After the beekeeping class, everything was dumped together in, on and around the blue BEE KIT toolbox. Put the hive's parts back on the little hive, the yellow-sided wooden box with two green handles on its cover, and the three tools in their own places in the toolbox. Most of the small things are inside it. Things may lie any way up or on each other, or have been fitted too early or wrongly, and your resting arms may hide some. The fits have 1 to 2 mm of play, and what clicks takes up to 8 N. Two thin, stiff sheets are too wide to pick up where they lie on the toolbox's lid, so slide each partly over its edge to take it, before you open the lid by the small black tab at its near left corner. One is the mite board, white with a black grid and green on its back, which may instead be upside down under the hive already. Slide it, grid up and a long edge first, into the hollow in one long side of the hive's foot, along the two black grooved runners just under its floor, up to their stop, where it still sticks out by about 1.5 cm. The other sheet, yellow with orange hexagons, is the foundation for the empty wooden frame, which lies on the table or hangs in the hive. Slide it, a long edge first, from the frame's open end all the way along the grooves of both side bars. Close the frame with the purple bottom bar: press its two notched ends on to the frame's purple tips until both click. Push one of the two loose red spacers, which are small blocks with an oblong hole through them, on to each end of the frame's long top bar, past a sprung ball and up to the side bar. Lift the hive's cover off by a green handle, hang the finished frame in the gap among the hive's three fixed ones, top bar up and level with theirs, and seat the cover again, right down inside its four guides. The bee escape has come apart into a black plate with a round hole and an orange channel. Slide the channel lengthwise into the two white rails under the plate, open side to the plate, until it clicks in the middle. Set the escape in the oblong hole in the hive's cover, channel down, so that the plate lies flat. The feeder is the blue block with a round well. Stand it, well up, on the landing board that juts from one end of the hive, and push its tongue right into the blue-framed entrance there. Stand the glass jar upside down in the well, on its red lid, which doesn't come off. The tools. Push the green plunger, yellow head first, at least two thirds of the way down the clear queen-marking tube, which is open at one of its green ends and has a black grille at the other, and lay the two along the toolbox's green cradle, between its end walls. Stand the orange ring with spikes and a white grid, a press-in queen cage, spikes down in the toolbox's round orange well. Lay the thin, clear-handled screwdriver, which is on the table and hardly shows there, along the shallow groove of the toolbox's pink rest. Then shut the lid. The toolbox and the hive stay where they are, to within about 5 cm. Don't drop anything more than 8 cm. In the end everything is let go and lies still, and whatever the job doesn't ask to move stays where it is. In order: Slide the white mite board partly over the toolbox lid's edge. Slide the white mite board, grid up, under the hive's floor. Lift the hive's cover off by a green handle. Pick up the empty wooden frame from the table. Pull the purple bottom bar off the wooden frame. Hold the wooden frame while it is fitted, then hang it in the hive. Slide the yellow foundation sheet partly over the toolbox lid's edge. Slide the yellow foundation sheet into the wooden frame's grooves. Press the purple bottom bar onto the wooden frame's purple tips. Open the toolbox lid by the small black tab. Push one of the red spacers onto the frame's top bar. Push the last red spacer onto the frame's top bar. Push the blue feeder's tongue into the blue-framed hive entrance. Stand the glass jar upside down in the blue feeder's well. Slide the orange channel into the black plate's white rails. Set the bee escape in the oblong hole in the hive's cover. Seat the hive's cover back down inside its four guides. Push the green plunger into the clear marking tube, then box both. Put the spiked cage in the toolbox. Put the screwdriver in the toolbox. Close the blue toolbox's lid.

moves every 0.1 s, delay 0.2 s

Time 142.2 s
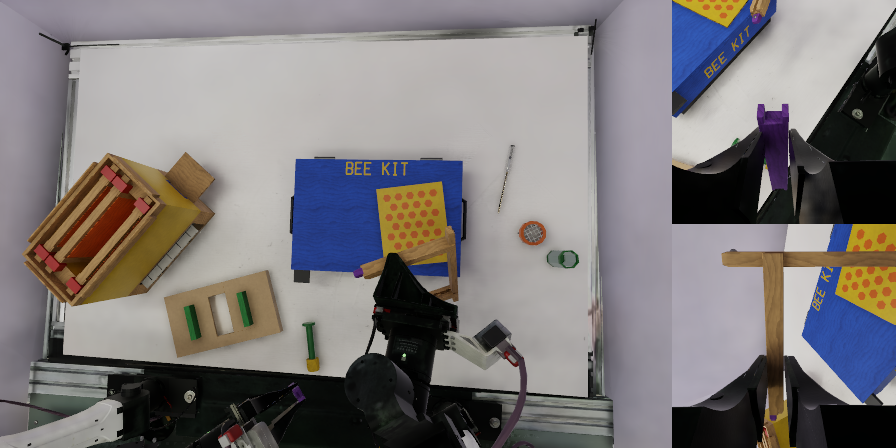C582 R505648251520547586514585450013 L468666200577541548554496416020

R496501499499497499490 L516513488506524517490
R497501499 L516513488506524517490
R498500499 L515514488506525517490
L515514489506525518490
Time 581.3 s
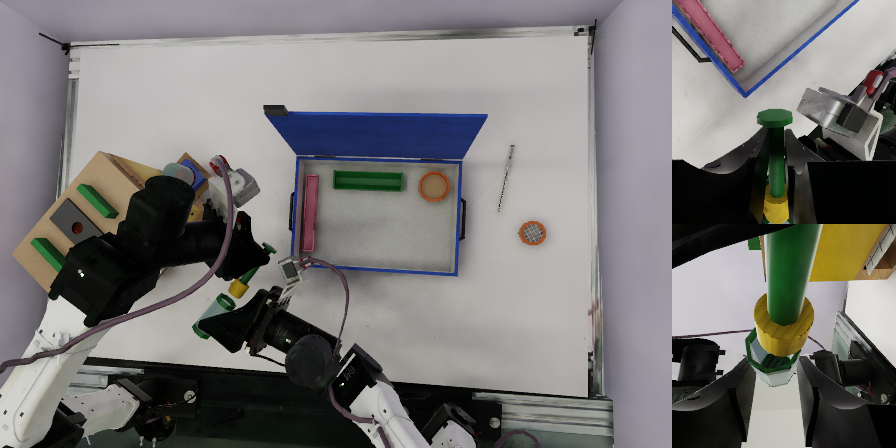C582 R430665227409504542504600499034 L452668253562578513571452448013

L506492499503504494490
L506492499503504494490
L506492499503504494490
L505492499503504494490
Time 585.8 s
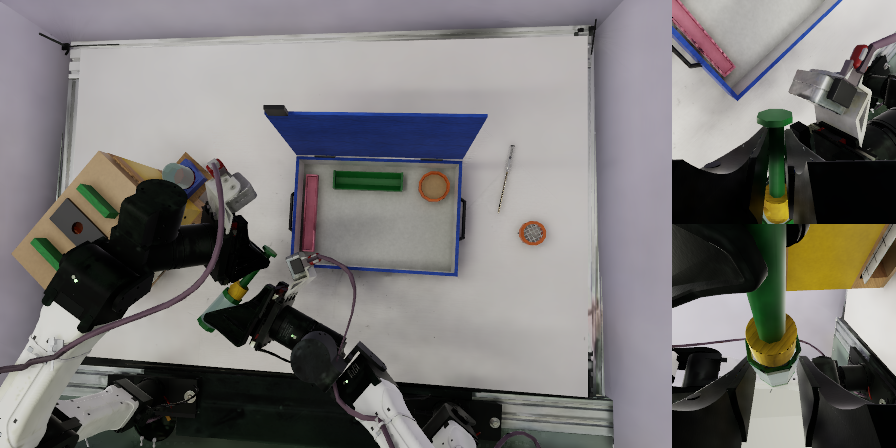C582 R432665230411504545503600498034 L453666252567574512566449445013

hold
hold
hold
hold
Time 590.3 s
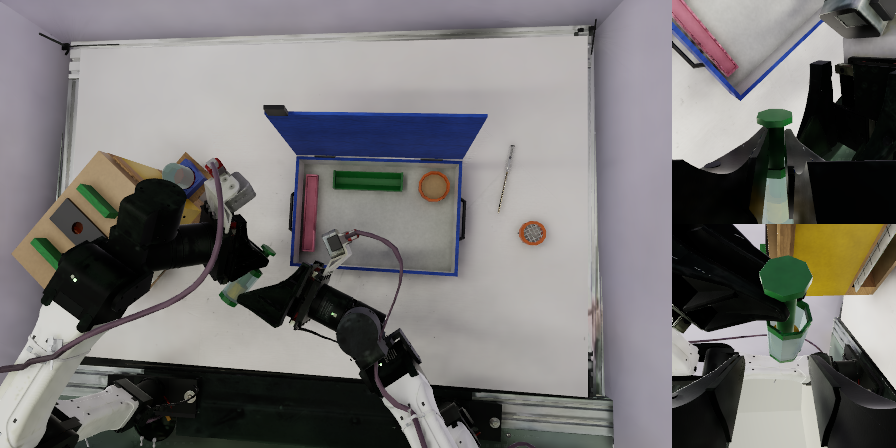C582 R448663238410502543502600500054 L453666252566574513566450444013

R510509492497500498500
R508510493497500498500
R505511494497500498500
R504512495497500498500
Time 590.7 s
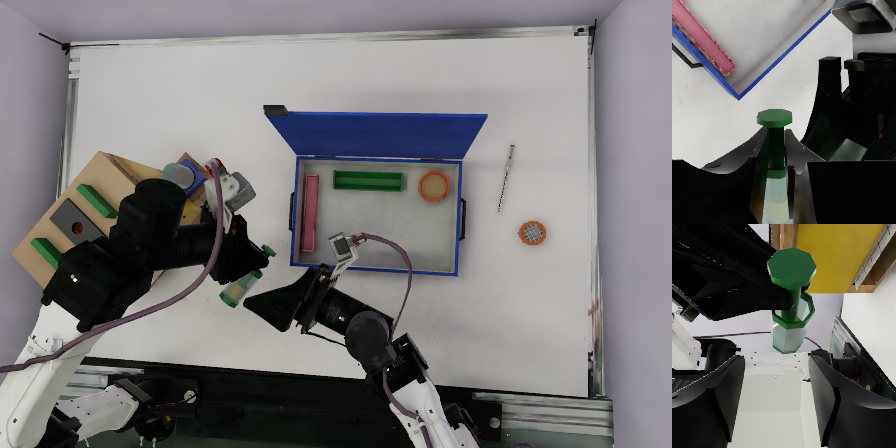C582 R450662236410501543502600501054 L453666252566574512566450445013

R504512495497500498500
R504511495497500498500
R504509496
R502504498
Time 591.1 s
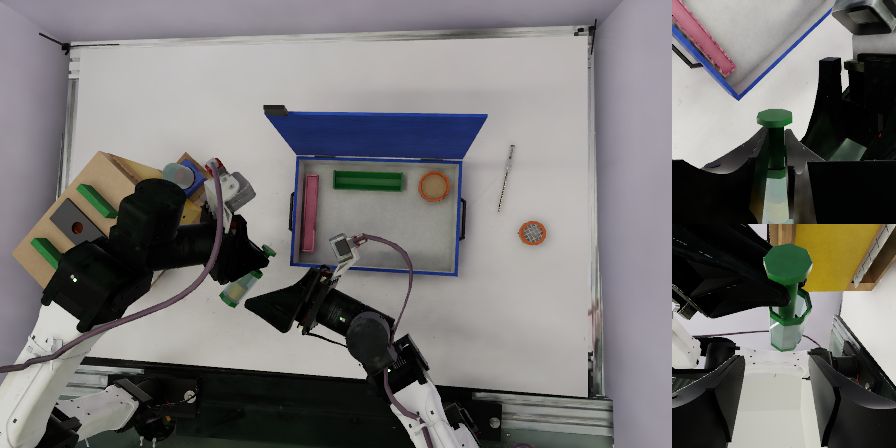C582 R450663236410503543503600499054 L453665252567574512566450445013

hold
hold
hold
R504502502501501499512
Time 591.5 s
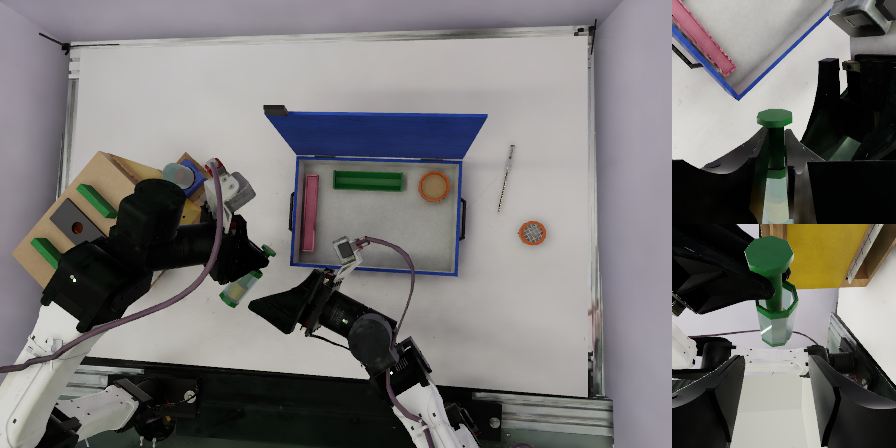C582 R451665235410504543504600498054 L453665252567574513566450445013

R508504505502503499512 L500501499500501501490
R517506511504507497509
R522507516506510495500
R529508522509514492500 L500500500502503503490
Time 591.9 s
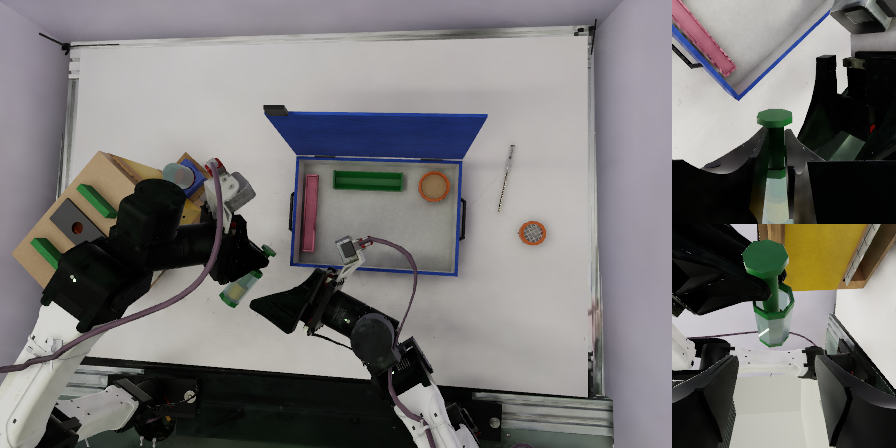C582 R452665235410505544504600498066 L453665252567574513566450445013

R534511525511516490500 L500500500503505506490
R525511520508513492500 L500501500503505506490
R527515520507514491500 L500505500506507510490
R529515520507515489500 L498514501507508515490
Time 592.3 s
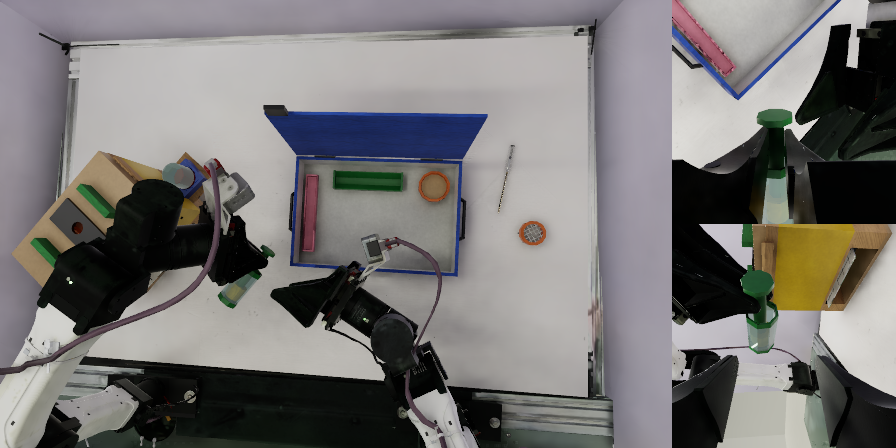C582 R462668241417506555511599505066 L453663252567573513565451442013

R528513518506514490500 L497517502507507516490
R534512522507517489500 L497516503509509517490
R535514522507517488500 L495516504511509518490
R532516520506515489500 L495516505510508517490
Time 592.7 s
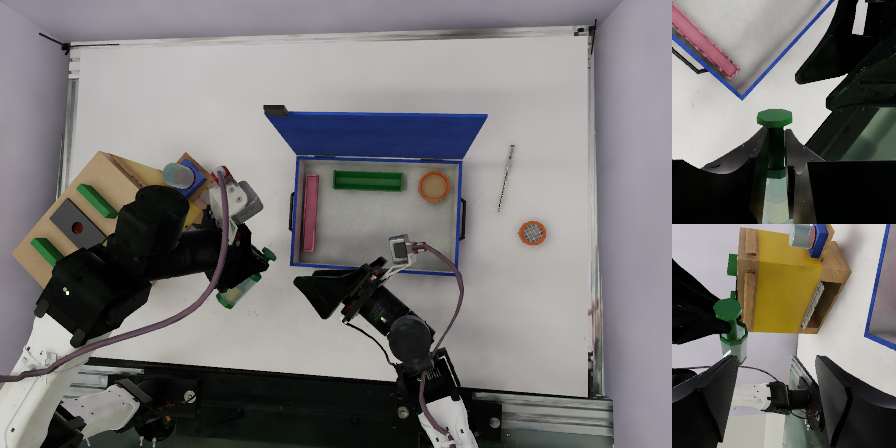C582 R470671245425509566520597509066 L455661251563576514563460434013

R534515522506516487500 L498518508511509517490
R535514524506516486500 L499519511512509518490
R531511522505514487500 L500520512511508517490
R534510525505515486500 L504521515512508517490
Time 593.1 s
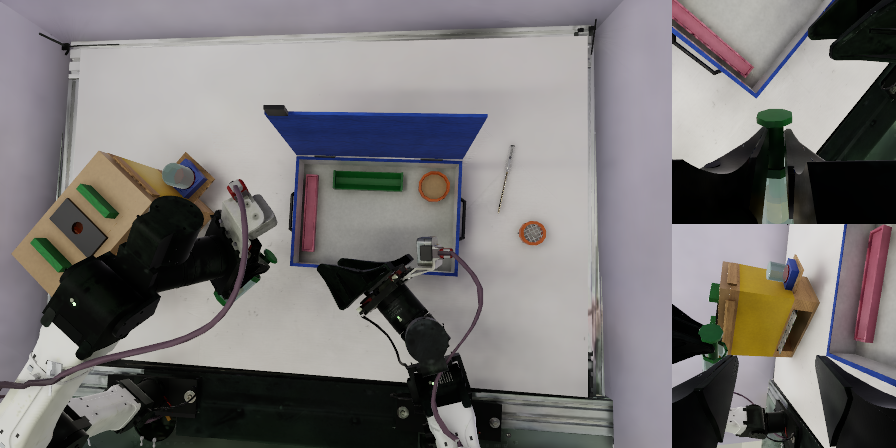C582 R480675250436513576532594511066 L455662251557580518560474425013

R535510526505515485500 L506522519513509517490
R532507525504514487500 L506521520513508515490
R535505527504514486500 L510524524514508515490
R536504529504514484500 L513525527515509515490
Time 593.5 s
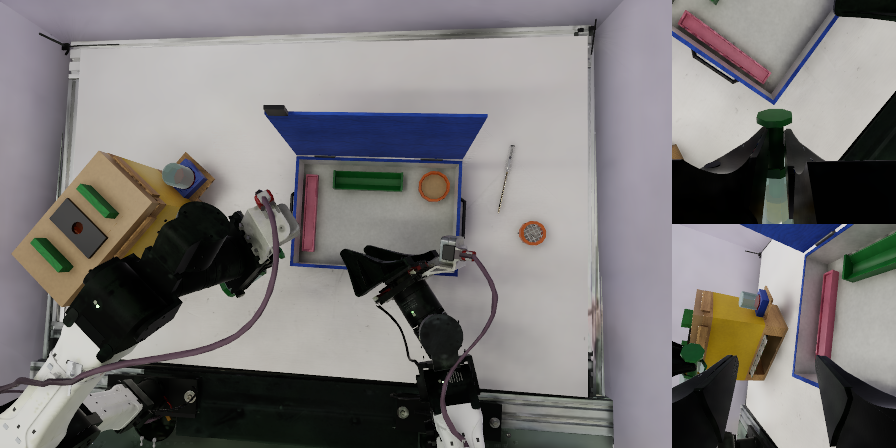C582 R491678256449517585545589509066 L458664253550584522555489417013

R534502528504513485500 L516523529515508513490
R537500529504514484500 L520523532517509512490
R539500527503514484500 L521522532518509512490
R538499526503514485500 L519518531518508511490
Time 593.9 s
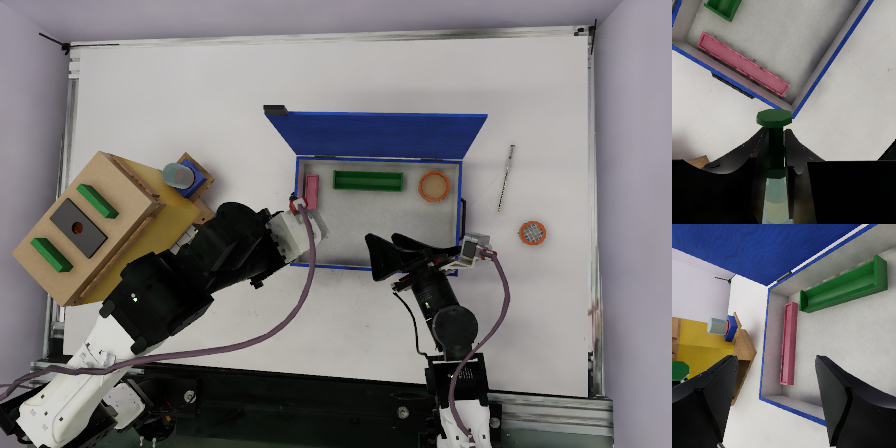C582 R501681262463521590557582505066 L462669257545585527548503412013

R541500524502514484500 L522518532519509511490
R543501523501514483500 L523520532519509511490
R541501521500513484500 L521519530518508510490
R544503518499513483500 L523520531519508509490
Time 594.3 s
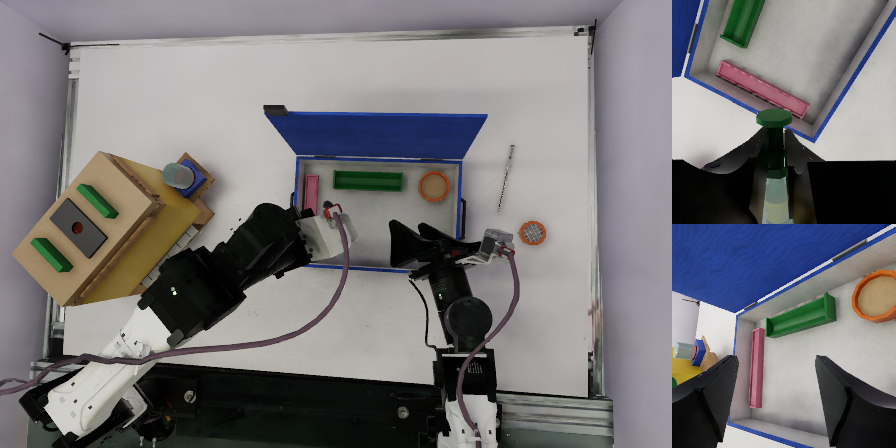C582 R510683266475524594567574499066 L468673262542584533539516409013

R544506515498512482500 L523521531521508509490
R541506513498511484500 L521520530519507508490
R542509511497511483500 L522525529520508509490
R543510508496511482500 L523530529520508510490
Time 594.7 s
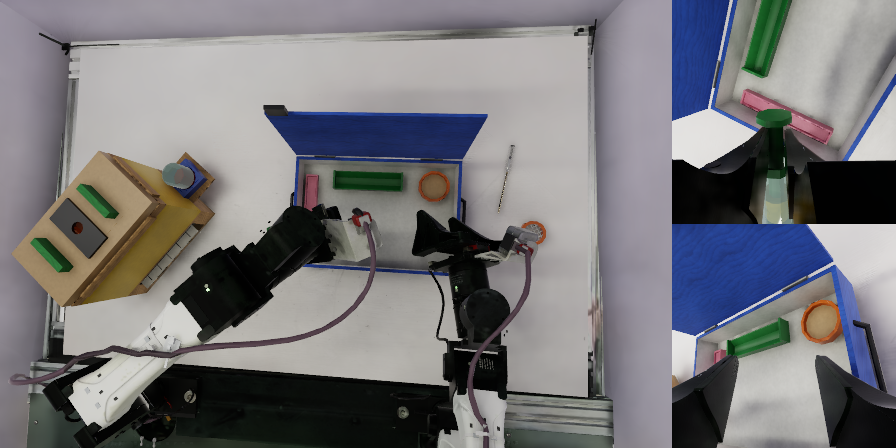C582 R524686269492529595578562488066 L476676268542580543529533410013

R540509507496510483500 L520530527518507510490
R542510505495510482500 L523530527519507509490
R544511503493509481500 L524528528521508508490
R540509503494509483500 L521526526519507507490
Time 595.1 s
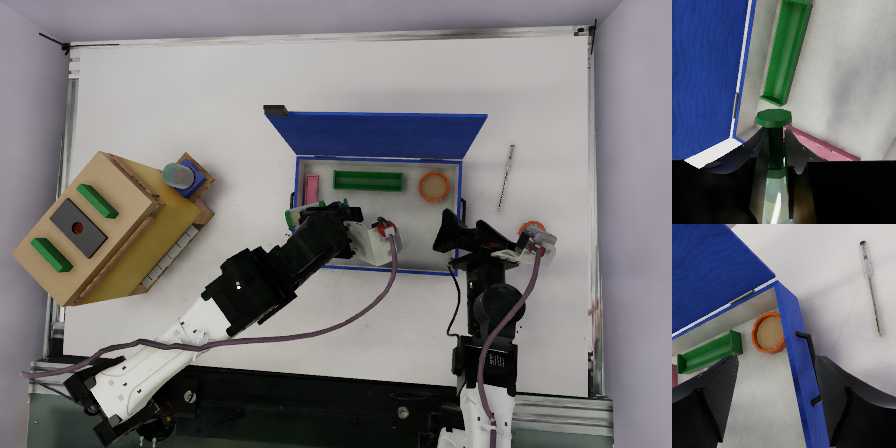C582 R536691269505535594585549478066 L482681273544575550519547414013

R543509500493509483500 L523527527518508506490
R543510498492509482500 L526526529517508505490
R539508498492508484500 L522524526514507505490
R540510496491508484500 L525528525510508505490
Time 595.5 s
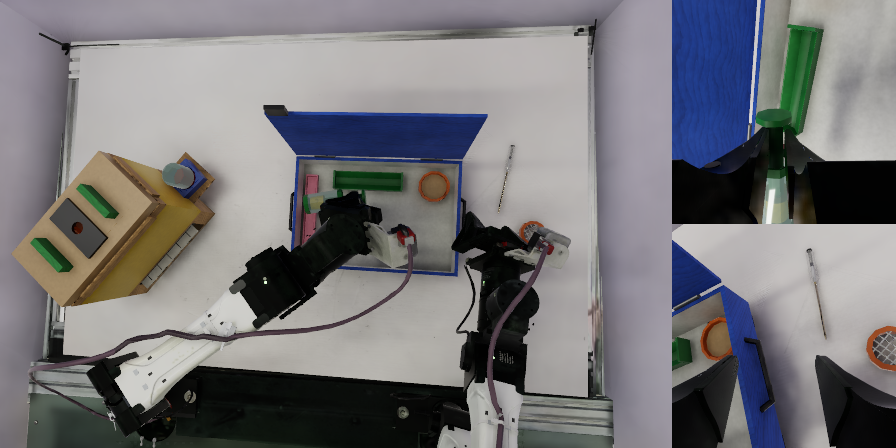C582 R547696267517540590589533468066 L489686278547568556509559420013

R540509495490507484500 L528526525508509503490
R533505497493506487500 L525515522507507501490
R532505497493506487500 L520518518505507501490
R528504498493505488500 L515521513504506501490
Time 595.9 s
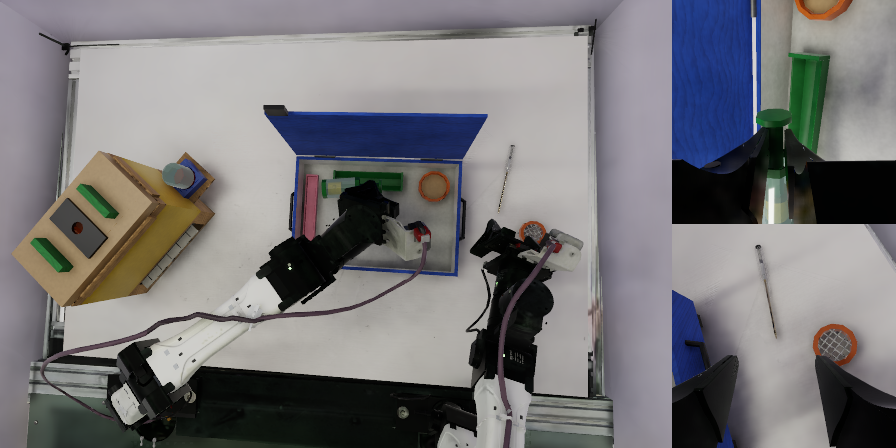C582 R557701264528546584590518460066 L496694283550565557501565424013

R524503499495504491500 L513518511504505501490
R522505500495504492500 L509522510503503501490
R519505502497504493500 L506521509503501501490
R515504504498503494500 L504517510503500501490
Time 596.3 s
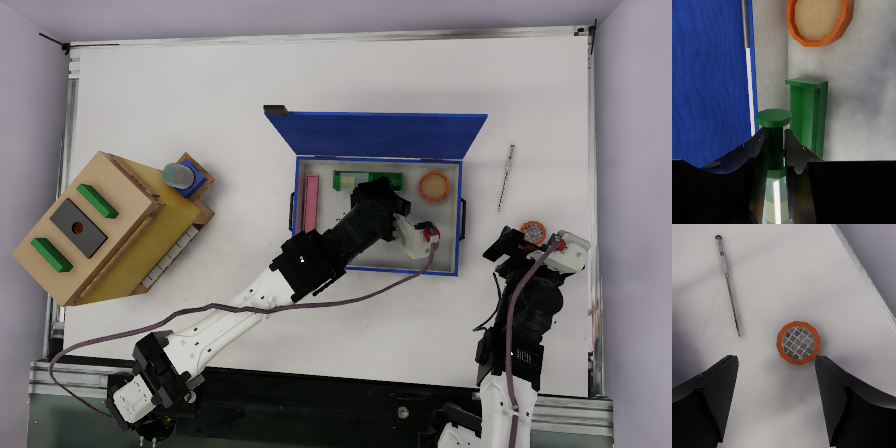C582 R564704261535549580590506457066 L501697285554565554496566425013

R513504506499503496500 L503513509503499501490
R512502508501503496500 L501514508502499502490
R511502509502503497500 L500513508502499502490
R510503510503503497500 L501512508502499502490
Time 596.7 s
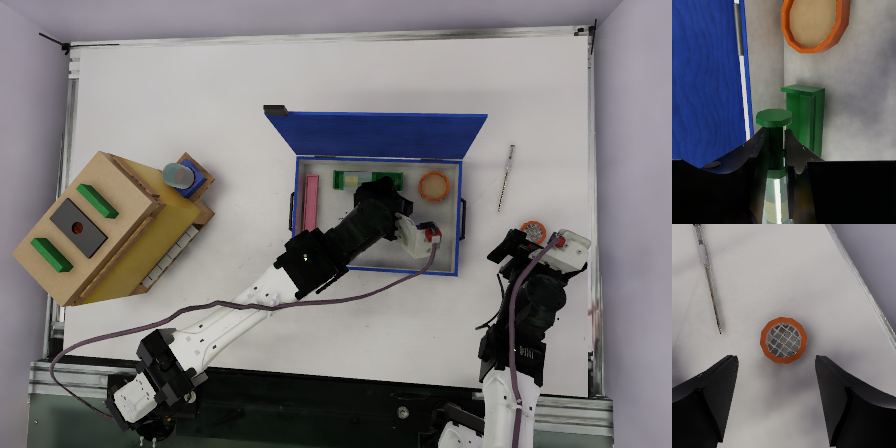C582 R566707260537552577590502456066 L502699285555564554496567425013

R509502509503503498500 L500510508503499501490
R508501508503502498500 L500510507
R507502507503502498500 L498507505
R507502506502502498500 L497504504
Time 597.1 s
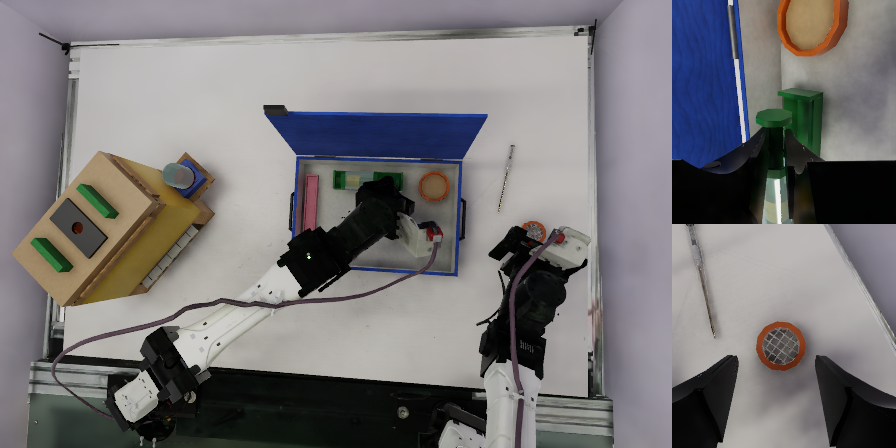C582 R567709261538552577590500456066 L503701286555564554495567426013

R505503505502502499500 L496504502
R504502504 L495506501
R504500504 L495506500
R504501503 L496504500
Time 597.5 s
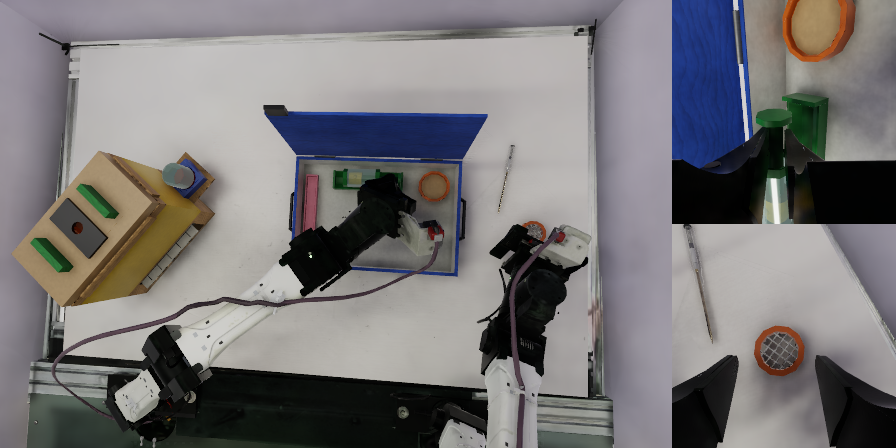C582 R568710262538551577590500455066 L504701287556562555495569427013

R504501503 L498501500
R504501503
R503500502
R502499501
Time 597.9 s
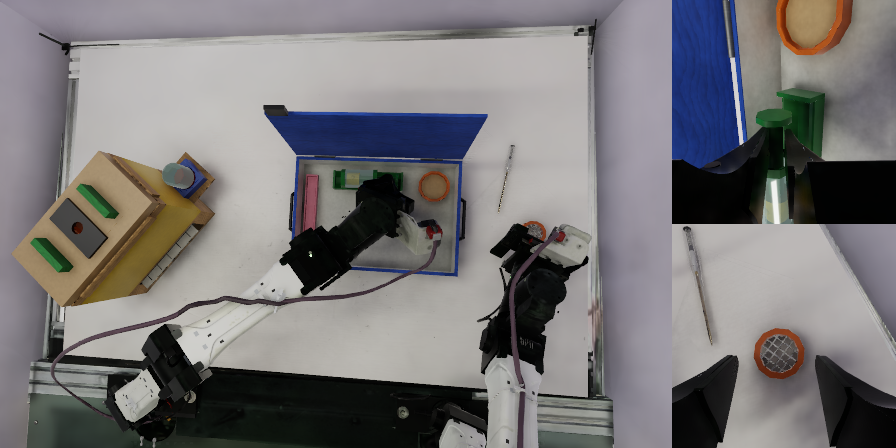C582 R568710262539550577589500455066 L503703287554563555495568427013

R501498501
hold
hold
hold
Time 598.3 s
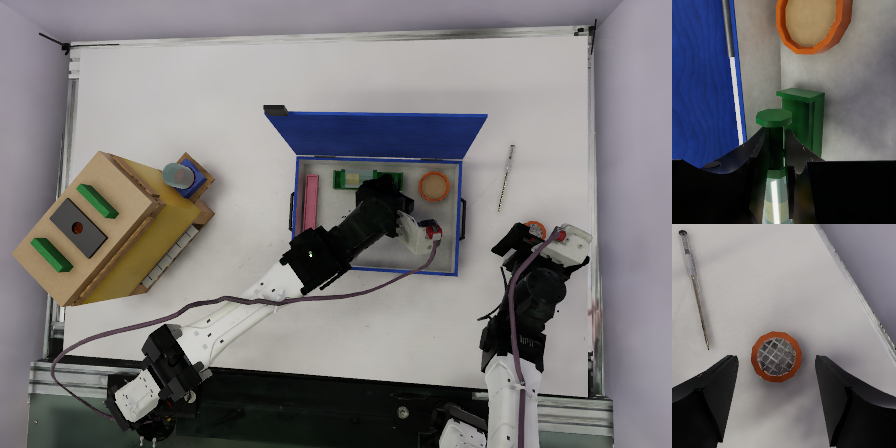C582 R569710262540549577589499454066 L502703287554563555495568427013

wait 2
L500501500
L499504500
L499508501
L499508502
L500504503
L500504504
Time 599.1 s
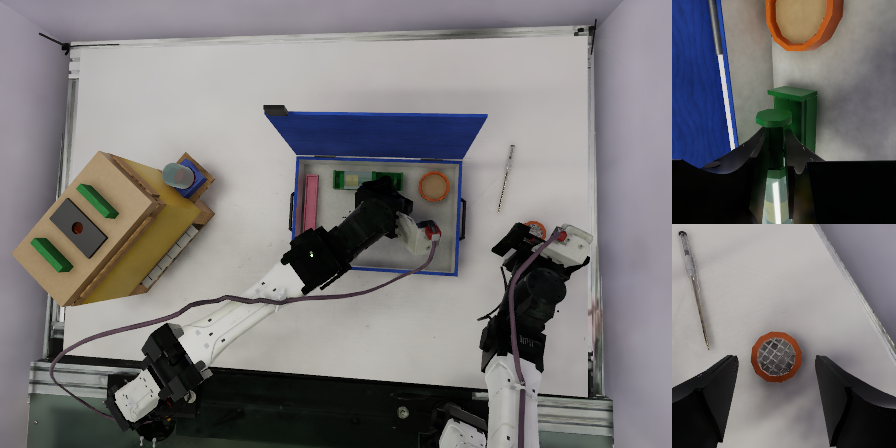C582 R569710262540549577589500454066 L502705286553564555494567426013

L500505504
L500506503
L501503503
L502501503
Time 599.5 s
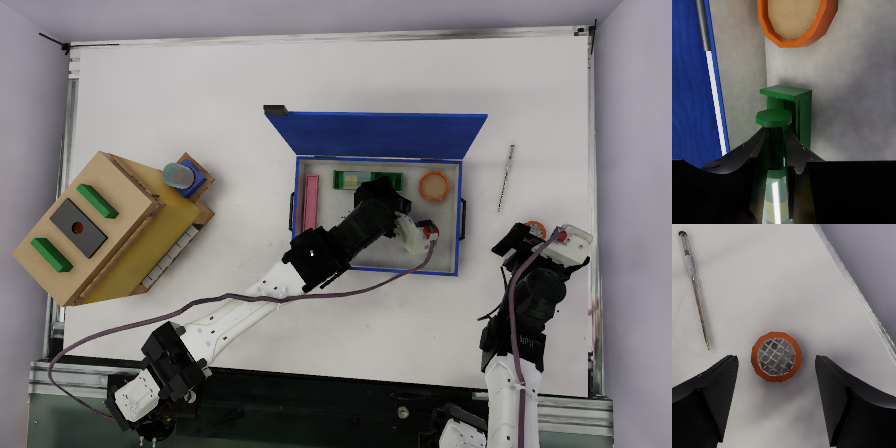C582 R569710262540549577589500454066 L501707287553564555495568426013

L502500502
L502499502
L502500501
L502500501
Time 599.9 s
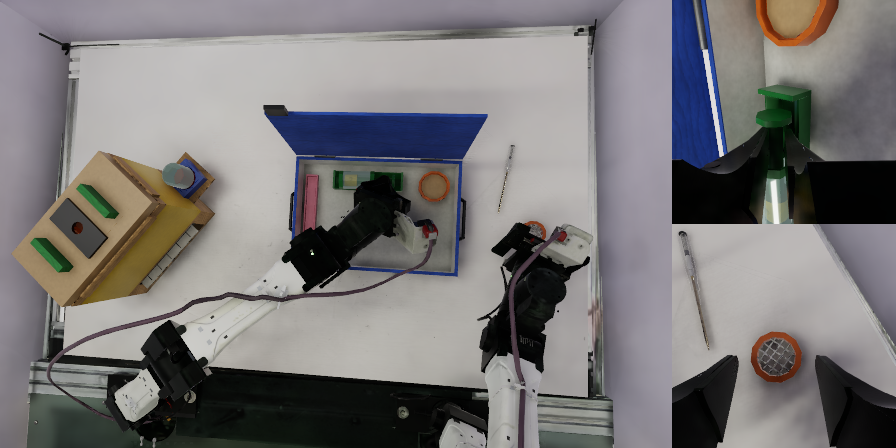C582 R569710262540549577589500454066 L501708287553564556495568427013

hold
hold
hold
hold
hold
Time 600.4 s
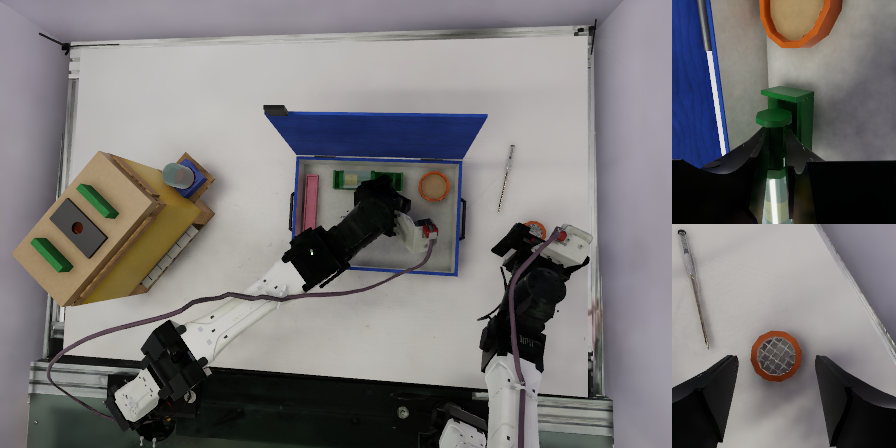C582 R569710262540550577589500454066 L501707288554563556496568427013

hold
hold
hold
hold
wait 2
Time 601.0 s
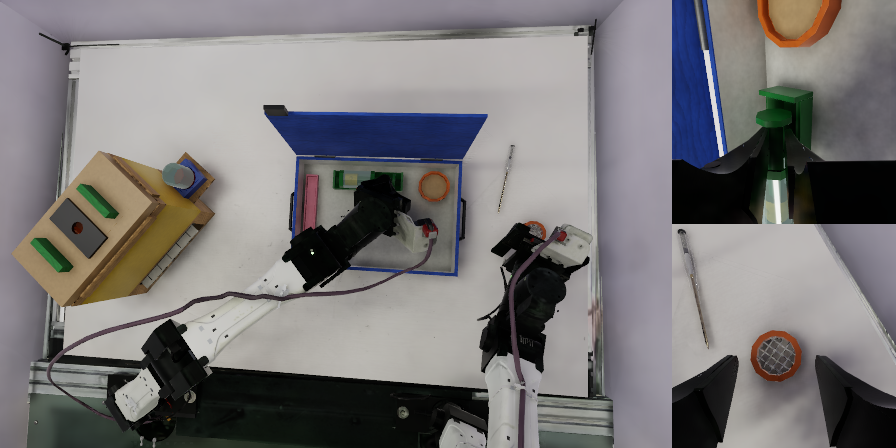C582 R569710262540550577589500454066 L501708288553563556495568427013

L501499500500500500514
L501499500500500500509
L501499500500500500508
hold
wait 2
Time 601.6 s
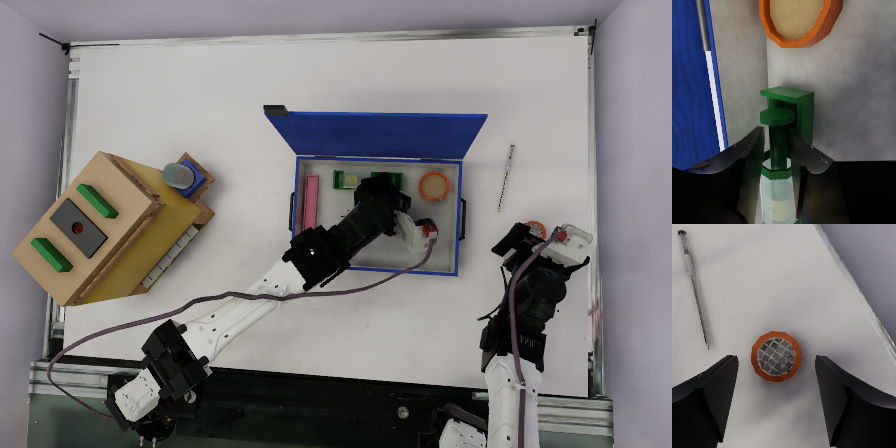C582 R569710262540550577589500454066 L501708288554563556495568427022

hold
L499499498
L498497497
L498495495
L498492493
L498493493
L497492494
L497492495
L496492495
L497492494
L497492495
L497492495
L497491497
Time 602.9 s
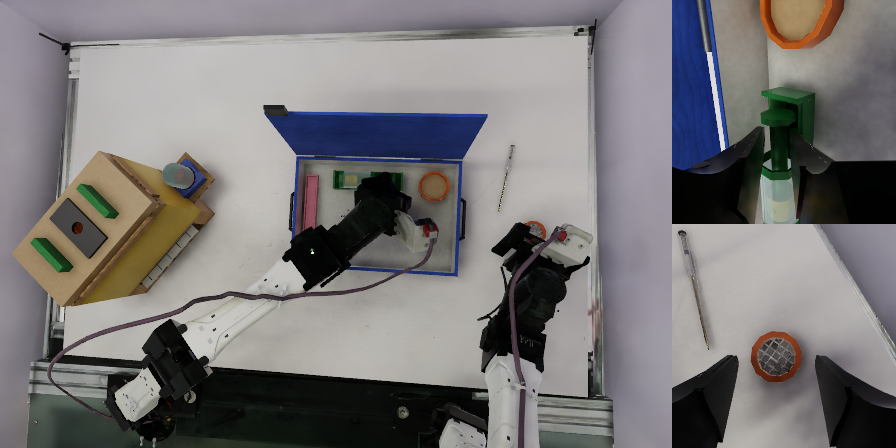C582 R569710262540550577589500454066 L501708288554563556495568427021

L498491498
L499492499
L500494500
L501498500
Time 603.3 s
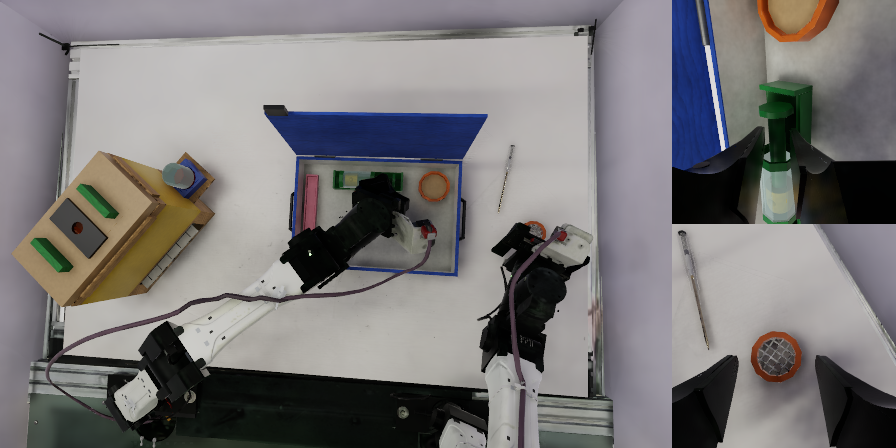C582 R569710262540550577589500454066 L500707287553564555495568427021

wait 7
R501504501 L501497496
R501508503 L500494492500500499500
R501511504500501500500 L496488487499499498500
R502515505 L491482482499498498500
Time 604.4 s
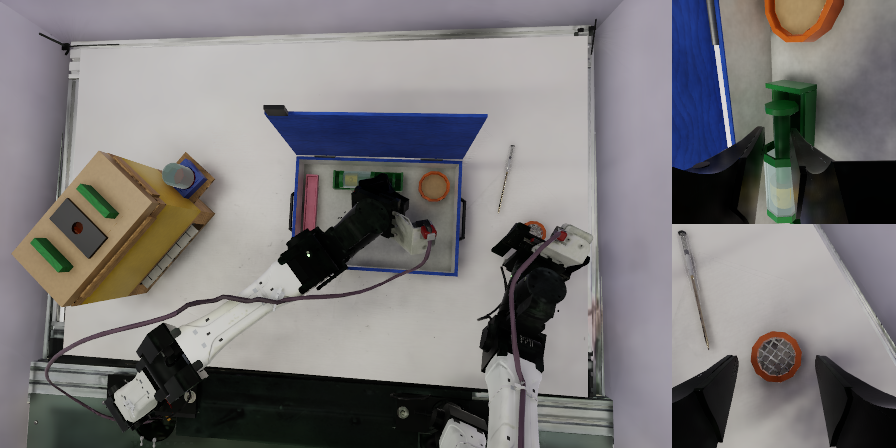C582 R569710262540550577589500454066 L500706287553564556495568427021

R502515504 L482472481498494496500
R503513504 L474465481497491495500
R502509503 L478471488497491496500
R502507502501502499500 L473477489495489496500
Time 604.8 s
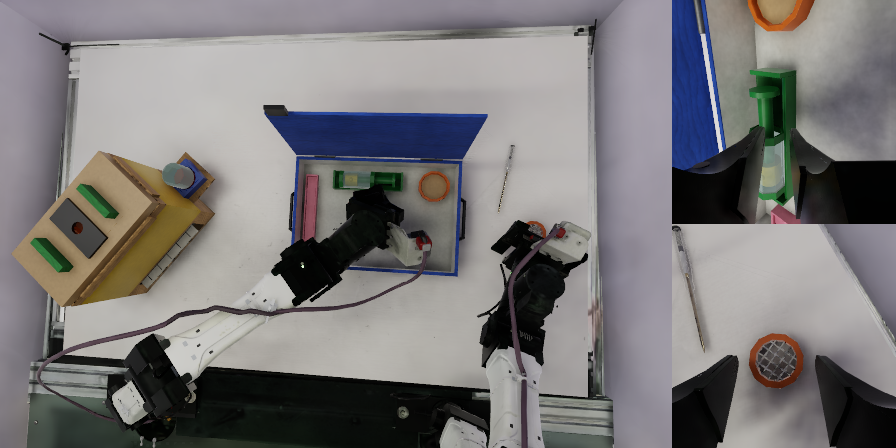C582 R569713263540550577589500454066 L497703280552566554496565424021

R502507500 L467487488493488497500
R502507500 L458496485490487499500
R501509498 L454492484489485498500
R501509498 L454485485490484495500
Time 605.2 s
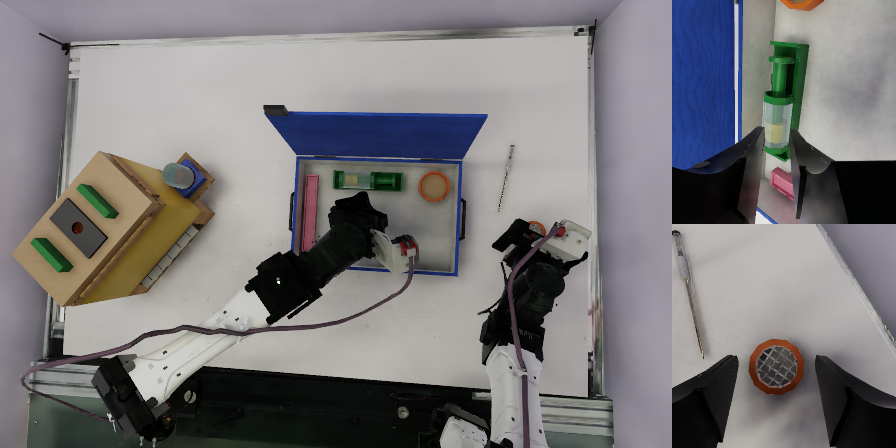C582 R570713264541549577589500454066 L490695276551565556506562422021

R500509497 L451484487490483494500
R500509497 L461491492493486497500
R500509497 L463492492493487496500
R499509497 L463495488492486496500
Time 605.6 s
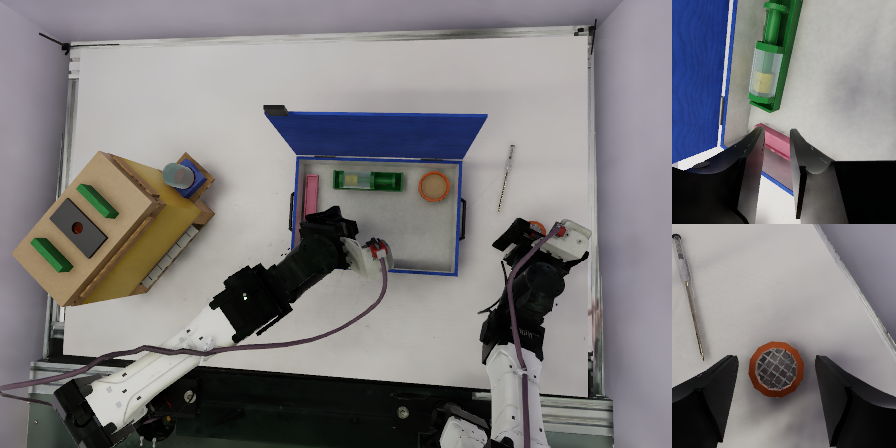C582 R570713265541548577588500453066 L479689270547568556519554418021

R499507497 L455497483490485495500
R498505497 L452490482490484493500
R499504497 L453486482491483491500
R499503498 L456488482491484491500
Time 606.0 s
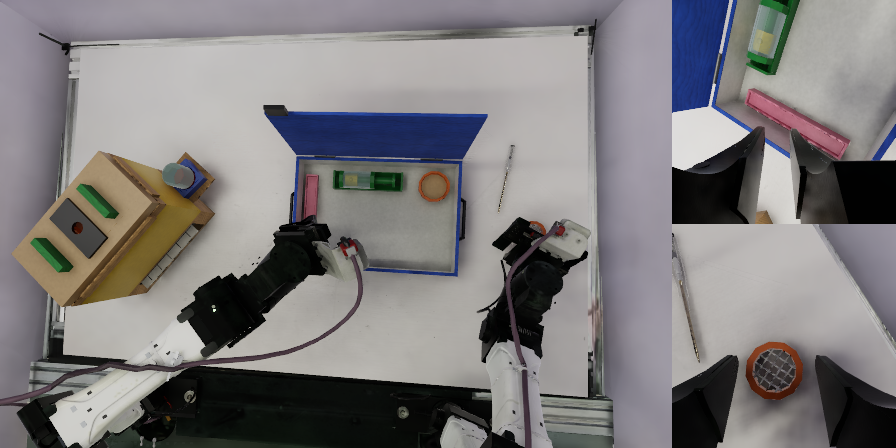C582 R571715265542548577588499452066 L470686266544570556529548417021

R499501499 L457494480490484492500
L456498479490485493500
L456500479490485493500
L456499479491487493500
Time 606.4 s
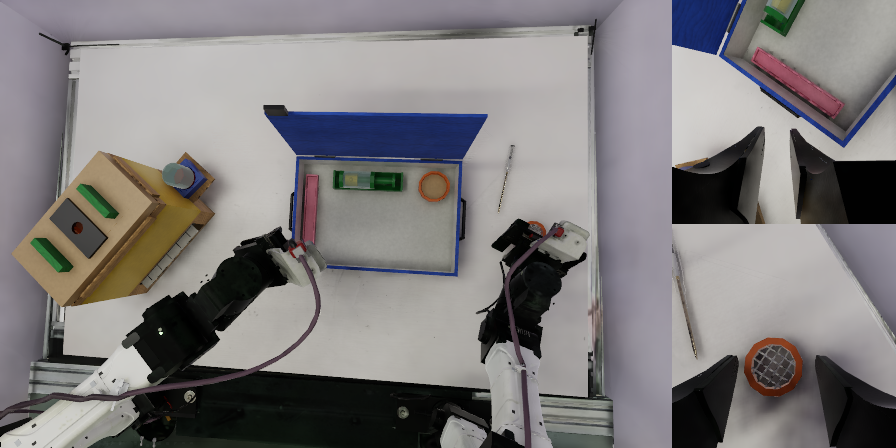C582 R570715264542549576588499452066 L456678260542568559548538421021

L456497480492487493500
L456498481492488493500
L456498481493489494500
L457499480493491494500
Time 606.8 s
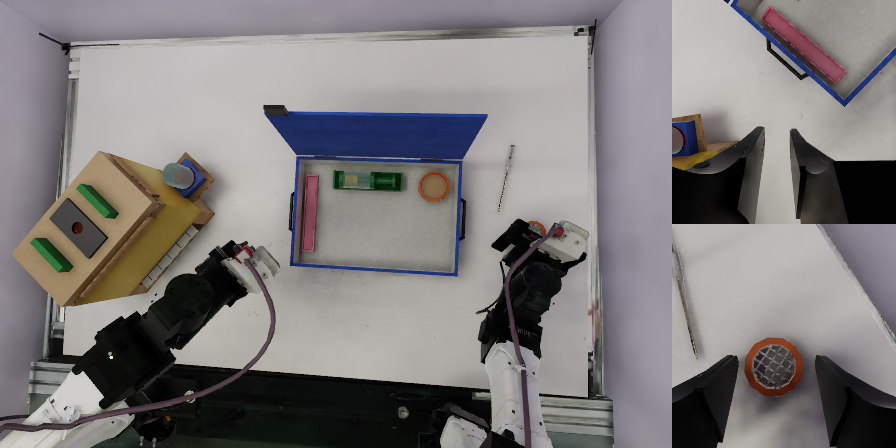C582 R570715264542549576588499452066 L443674255540568562562530427021

L459501480494492495500
L469504484494494497500
L474507486494495498500
L479511488494496499500
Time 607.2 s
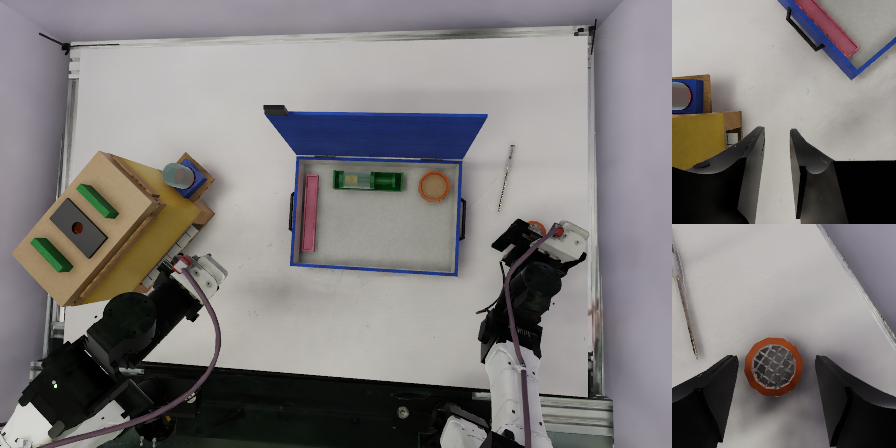C582 R570715264542549576588499452066 L429668249539565565571523434021

L479514488494497499500
L481512489495497499500
L485509491495498499500
L490509494495499500500
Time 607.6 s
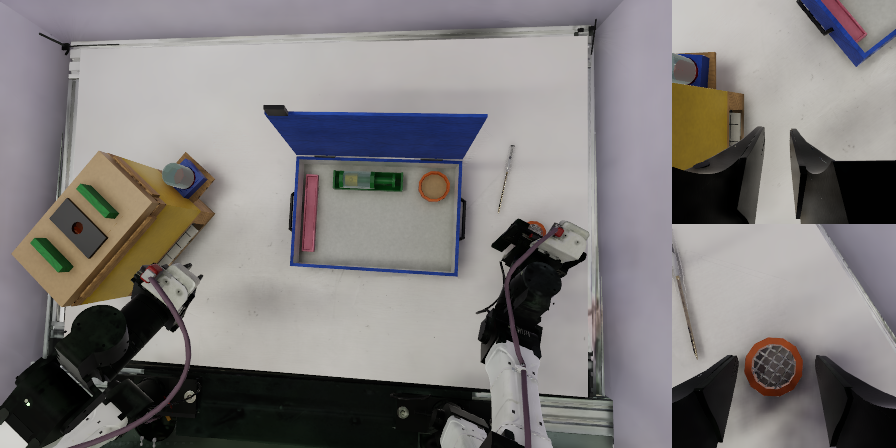C582 R570715264542549576588499452066 L422667246538565566575519437021

L492511495495499500500
L492513496495499501500
L491512495495499500500
L490511495496499500500
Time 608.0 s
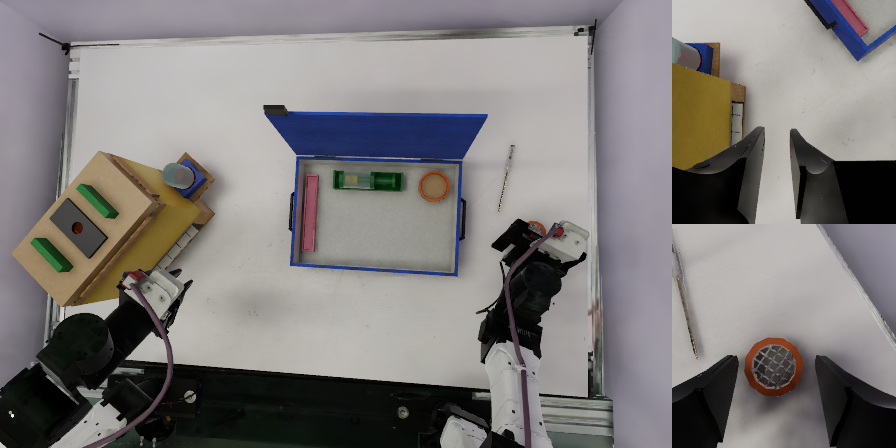C582 R570715264542549576588499452066 L419666244538564566577518439021

L491510496496499500500
L494511497496499501500
L497512499495500501500
L499513500495500502500
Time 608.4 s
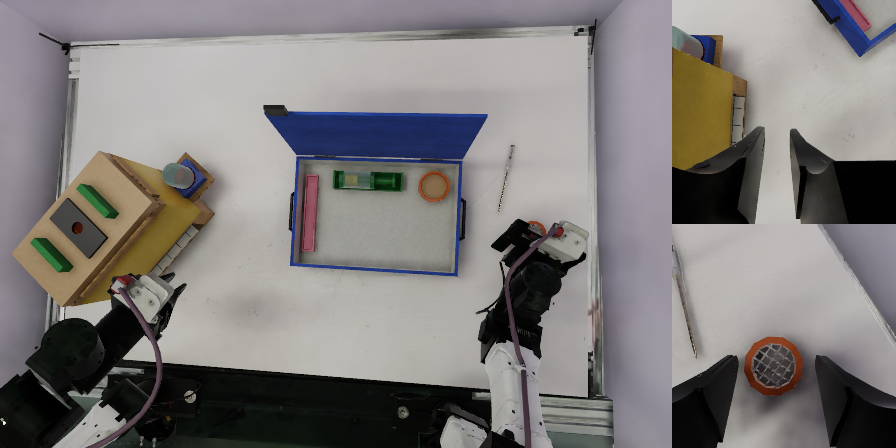C582 R570716264542549576588499452066 L416666243538564567578516440021

L499513501495500502500
L499512501496500502500
L499512501496500502500
L499511501496500502500
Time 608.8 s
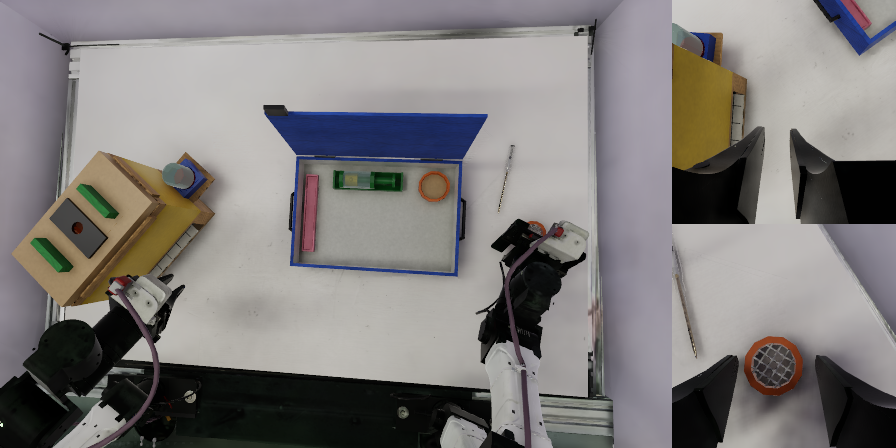C582 R570716264542549576588499452066 L416666242538564567578516440021

L499510501497500501500
L500506500
L500502500
hold
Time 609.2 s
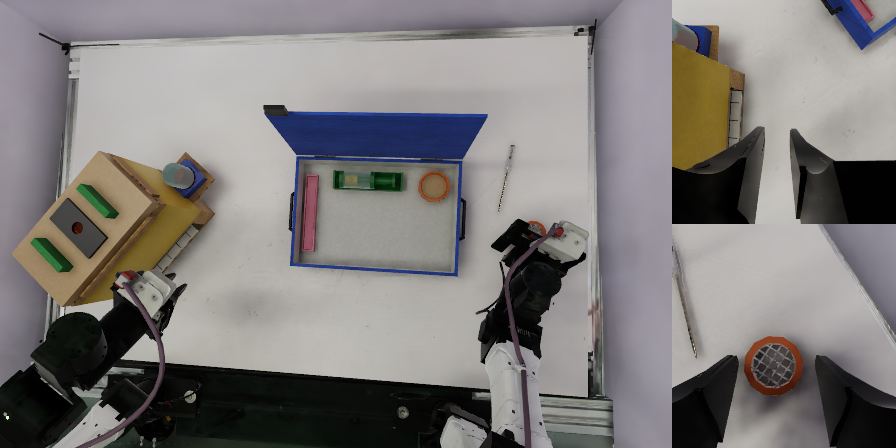C582 R570716264542549576588499452066 L416669242537567565578515440021

L501498501
L501498501
L500498501
L500498501
L500498501
L501498501
L501498501
L500498501
hold
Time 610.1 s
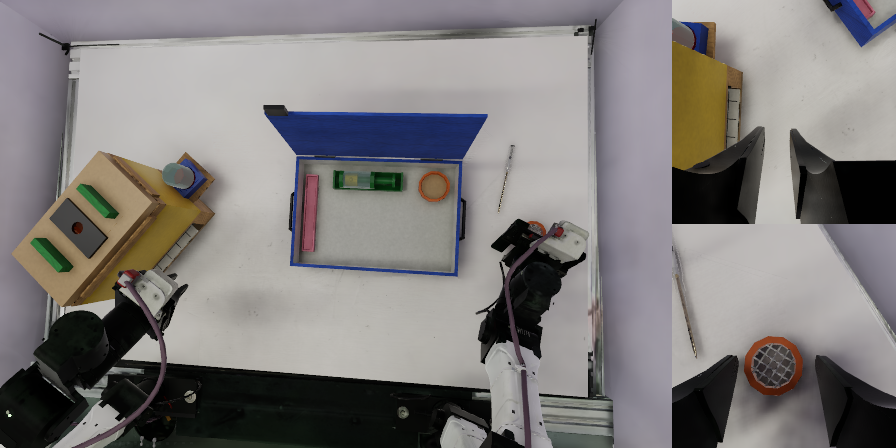C582 R570716264542549576588499452066 L416669242537567564578515440021

hold
hold
hold
hold
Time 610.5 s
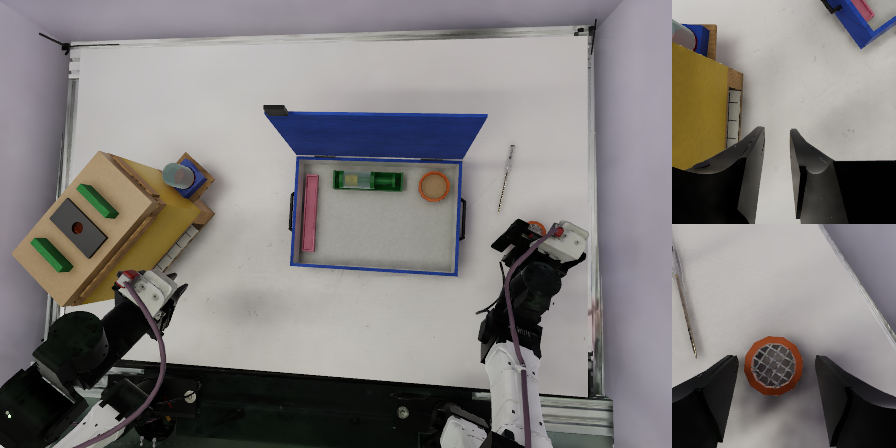C582 R570716264542549576588499452066 L416669242537567565578515440021

hold
R500500500500500500460
R500500500500500500460
R500500500500500500460
R500500500500500500460
